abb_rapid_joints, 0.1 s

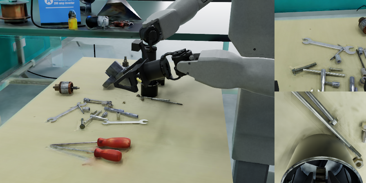R joints -50 -37 87 102 26 -28 74, 427 -37 43, -4 4 -100, 77 63 -1, 15. L joints -30 4 2 -126 5 26 1, 450 239 167, 94 -3 -35, -2 -100 2, 89. Camera 134 1175 536, 25 -89 -39, -96 -27 0
T_ROB_R: MoveAbsJ [-49.9,-37.4,86.7,102.1,26.3,-27.5,73.9], vmax, fine, tool0;
T_ROB_R: g_MoveTo 15.4;
T_ROB_L: MoveAbsJ [-30.0,4.1,2.1,-125.9,5.2,26.2,1.2], vmax, fine, tool0;
T_ROB_L: g_MoveTo 89.3;

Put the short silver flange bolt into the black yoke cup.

T_ROB_R: MoveAbsJ [-52.8,-36.7,87.2,105.6,28.3,-31.4,78.2], vmax, fine, tool0;
T_ROB_R: g_MoveTo 25.0;
